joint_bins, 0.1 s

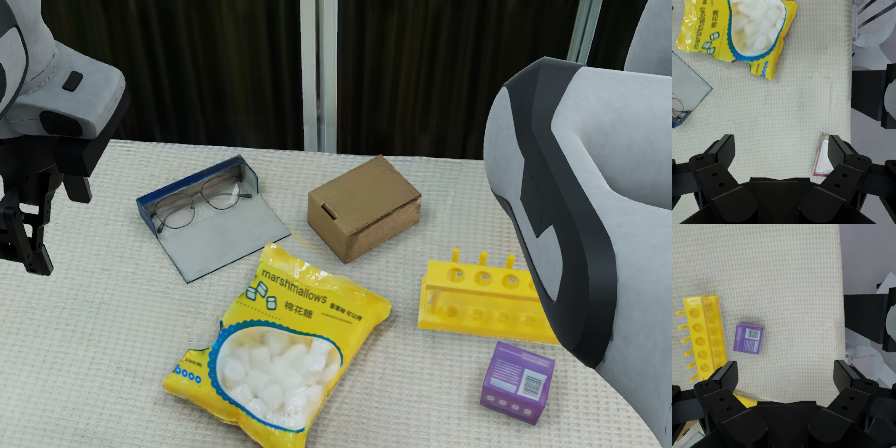R joints -1 -40 -1 -152 0 113 45, 337 -258 322, 0 0 -100, -100 2 0, 85. L joints -1 -40 0 -153 -1 113 47, 334 238 318, 0 -2 -100, -100 5 0, 82. Camera -177 -109 973, 65 11 -75, 17 -98 0

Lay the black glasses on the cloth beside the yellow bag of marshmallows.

128 128 128 128 128 128 128 255 126 140 129 132 129 136 133 174
